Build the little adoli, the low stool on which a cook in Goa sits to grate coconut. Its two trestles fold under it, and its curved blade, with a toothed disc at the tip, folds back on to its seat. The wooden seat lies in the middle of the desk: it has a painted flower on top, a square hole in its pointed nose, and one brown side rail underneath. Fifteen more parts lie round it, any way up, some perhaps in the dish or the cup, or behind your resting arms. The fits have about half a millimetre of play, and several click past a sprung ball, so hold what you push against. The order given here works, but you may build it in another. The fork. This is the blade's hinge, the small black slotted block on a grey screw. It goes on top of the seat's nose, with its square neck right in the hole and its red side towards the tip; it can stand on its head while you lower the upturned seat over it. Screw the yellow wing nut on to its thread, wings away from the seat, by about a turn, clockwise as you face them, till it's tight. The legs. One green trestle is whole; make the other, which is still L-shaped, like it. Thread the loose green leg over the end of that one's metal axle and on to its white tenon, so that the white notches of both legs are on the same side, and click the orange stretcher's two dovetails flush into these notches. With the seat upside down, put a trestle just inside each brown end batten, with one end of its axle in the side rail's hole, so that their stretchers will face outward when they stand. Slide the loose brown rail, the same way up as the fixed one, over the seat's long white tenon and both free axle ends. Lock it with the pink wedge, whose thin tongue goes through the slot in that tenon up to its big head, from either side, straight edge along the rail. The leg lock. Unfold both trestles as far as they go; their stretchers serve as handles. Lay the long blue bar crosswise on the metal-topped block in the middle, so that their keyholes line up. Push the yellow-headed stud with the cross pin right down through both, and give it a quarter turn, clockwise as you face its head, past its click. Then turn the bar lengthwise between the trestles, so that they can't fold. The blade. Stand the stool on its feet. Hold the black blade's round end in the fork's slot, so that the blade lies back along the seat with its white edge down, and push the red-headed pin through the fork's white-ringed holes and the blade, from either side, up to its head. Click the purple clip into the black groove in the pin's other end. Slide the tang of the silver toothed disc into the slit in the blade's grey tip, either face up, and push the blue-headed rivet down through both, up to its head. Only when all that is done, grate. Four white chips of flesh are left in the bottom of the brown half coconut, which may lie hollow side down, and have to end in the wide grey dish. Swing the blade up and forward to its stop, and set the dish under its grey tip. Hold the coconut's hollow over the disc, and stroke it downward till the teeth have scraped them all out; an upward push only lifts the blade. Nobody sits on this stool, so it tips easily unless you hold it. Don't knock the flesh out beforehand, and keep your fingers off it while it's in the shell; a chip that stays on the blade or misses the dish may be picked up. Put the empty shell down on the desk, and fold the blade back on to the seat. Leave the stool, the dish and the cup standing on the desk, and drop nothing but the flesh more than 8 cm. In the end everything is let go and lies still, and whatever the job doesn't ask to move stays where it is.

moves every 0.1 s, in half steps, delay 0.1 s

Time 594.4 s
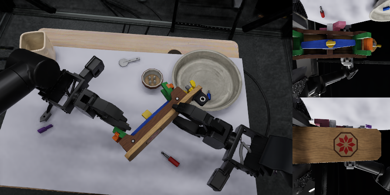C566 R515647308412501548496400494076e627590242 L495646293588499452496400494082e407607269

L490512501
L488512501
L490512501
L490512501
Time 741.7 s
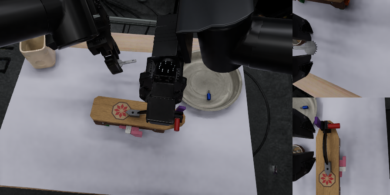C566 R511646312500600500401500512030e583557275 L479662351526597504483501598032e427561283

R484520503 L493482478502504500490
R488516503 L495486482
R492516504500500500477 L495488482500504500490
R496516502500500500477e500524506 L493492476
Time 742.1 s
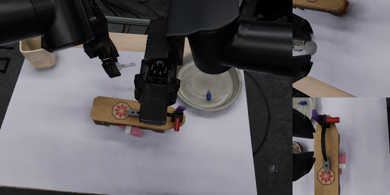C566 R508649313499600500401499513028e581559276 L478659346526597504486500599032e423558281

R496518502500500500483e500526506 L493492472500504502490
R492518500498502500495 L493492472500506502490
R494516502 L495492474e477498489
R494518500 L493494474500504500490e475498489
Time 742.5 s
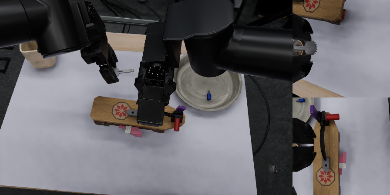C566 R507652313500600499401500513006e580562277 L477658340525597502489500599032e419556279

R496518502 L497492472500506500490
R496516500 L497492480
R498512500e504520502 L495492480500504500490
R500512500e506522502 L493494476500504500490
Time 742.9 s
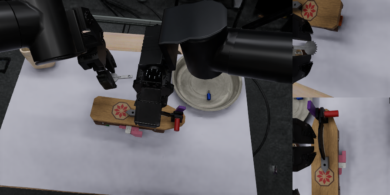C566 R506654313500600499401500513006e579564278 L476657335525597501492501600032e415555277

R498512498 L493494474500504500490
R500512500 L493494474500506502490
R500512502 L493496474
R500512500 L493496472500504500490
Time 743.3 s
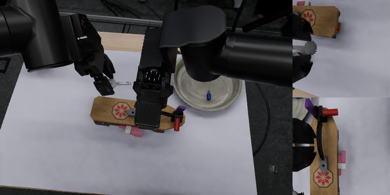C566 R506656313500600499401500513006e579567278 L475657330525597500496501600032e412554275

R500512500 L493494472500506500490
R500510500 L495494480
R500508500e506516500 L497494480502504500490
R500504500e506516500 L493496476500504500490
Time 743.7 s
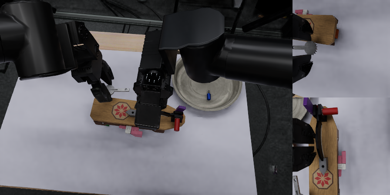C566 R506658313500600499401500513006e579568278 L475656324525597499500501600032e409553273

L491494472500504502490
L493494472500504502490
L495494474500506500490
L493496476
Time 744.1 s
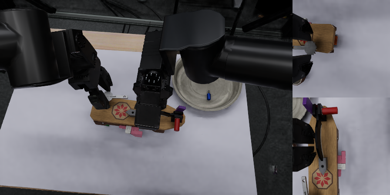C566 R506658313500600499401500513006e580569279 L474656318524597498503501600032e407552270

L493494478500504500490
L495494480
L497496488
L497500488502502502490
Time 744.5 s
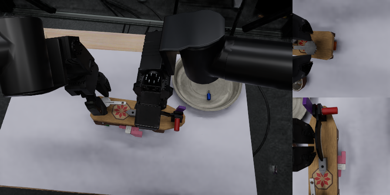C566 R506658313500600499401500513006e580570279 L473655314524597497506502600032e404551268

Re506512500 L497502486
Re506514500 L499504486500502500490
R496500498 L499502488
L499502490500502500490
